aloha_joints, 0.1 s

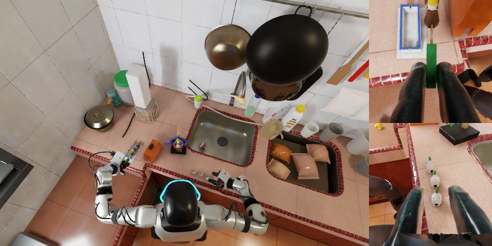R joints 19 -76 8 -12 52 -8 44, 216 -173 76, 46 75 -48, 85 -53 -2, 27. L joints -13 72 1 10 -34 40 -55, 295 309 84, 57 -33 -75, -51 -86 -1, 10. Camera -105 -2 1131, 54 -2 -84, -1 -100 2
[-0.233, 1.255, 0.021, 0.173, -0.598, 0.695, -0.955, 0.14, 0.340, -1.321, 0.137, -0.205, 0.899, -0.136, 0.773, 0.38]

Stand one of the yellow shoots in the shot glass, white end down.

[-0.002, 1.251, 0.281, -0.164, -0.715, 0.684, -0.836, 0.00, 0.405, -1.494, -0.009, -0.347, 1.087, -0.004, 0.716, 0.38]
